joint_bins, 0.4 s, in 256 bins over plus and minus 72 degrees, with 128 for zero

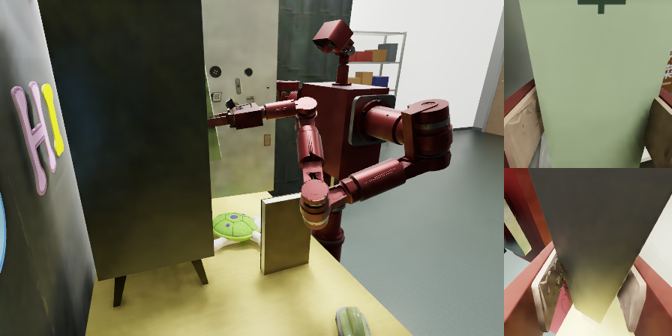R joints -2 34 32 -111 152 80 -51, 207 -212 533, -41 79 -45, 89 46 0, 27. L joints 18 97 -23 -112 6 102 -61, 499 90 510, 96 -24 -14, -24 -97 0, 43. Camera 680 926 677, -32 -88 -34, -94 34 0

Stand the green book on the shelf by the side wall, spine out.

128 128 128 128 128 128 128 0 134 127 139 151 145 122 113 1
